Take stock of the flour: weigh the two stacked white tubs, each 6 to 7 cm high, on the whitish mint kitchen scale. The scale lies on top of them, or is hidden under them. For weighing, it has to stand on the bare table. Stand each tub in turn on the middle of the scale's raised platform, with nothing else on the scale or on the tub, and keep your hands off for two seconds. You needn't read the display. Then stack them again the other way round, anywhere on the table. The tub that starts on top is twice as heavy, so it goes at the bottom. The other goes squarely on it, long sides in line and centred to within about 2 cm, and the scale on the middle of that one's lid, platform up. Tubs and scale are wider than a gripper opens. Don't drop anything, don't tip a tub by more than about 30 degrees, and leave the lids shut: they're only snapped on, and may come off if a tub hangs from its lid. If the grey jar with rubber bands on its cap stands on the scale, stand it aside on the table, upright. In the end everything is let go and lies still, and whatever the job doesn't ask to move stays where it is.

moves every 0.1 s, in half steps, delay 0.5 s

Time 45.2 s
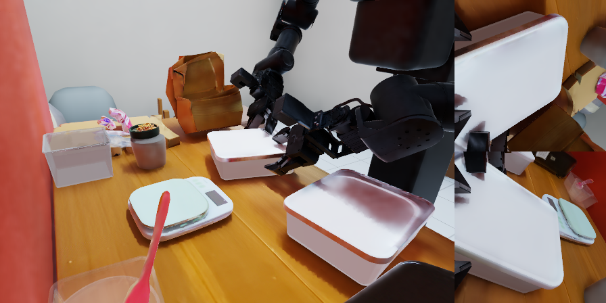C525 R523576433479555419441559555075e568495538 L529577409445555563529441576075e634521356

R496438476e496490507 L490436502
R498456481 L492454507504504504500
R504478487 L496474513504504504500
R510490489 L501486516e501504512
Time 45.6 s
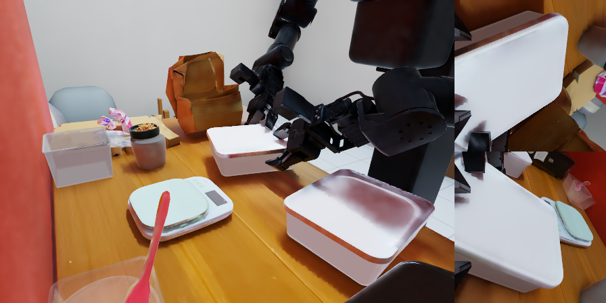C525 R522571431479555419441559555075e567493539 L528571408446555563528441576076e634521355

R509492491 L503486517e501504512
R509492491 L502486519
R509492491 L502488519
R509490491 L503488517
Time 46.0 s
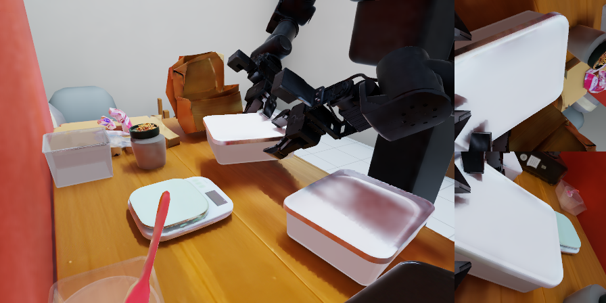C525 R520564429479554419440559555075e566492540 L526565406445555563529441576076e633521354

R507490490 L503488517
R507490490 L503488517
R507490490 L503486517
R507490490 L503486517
